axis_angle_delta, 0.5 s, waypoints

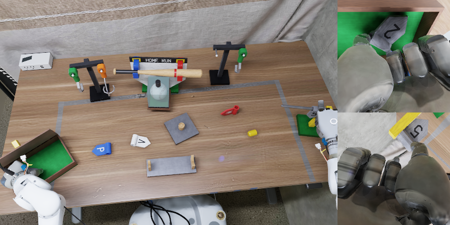R 493 -550 181, 56 -50 -67, -69 17 -71, 38, tips -52 -136 240, -48 -183 240, -21 -138 141, 0 -139 138, 20 -145 131. L 458 560 30, 11 -2 -99, 26 96 1, 43, tips -55 135 236, -54 191 237, -21 140 139, 0 142 135, 20 148 127. Camera 115 69 1030, 47 -6 -88, -13 -99 0

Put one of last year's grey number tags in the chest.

right position: 1.3 -0.9 -1.6; rotation: -0.02 0.15 0.99 0.5; gripper: 4.2
left position: 0.2 0.0 -0.3; rotation: -0.23 -0.05 -0.97 0.3; gripper: 5.8; thumb: -0.2 -0.5 0.1; index: -0.1 0.2 0.0; middle: 0.0 0.0 0.0
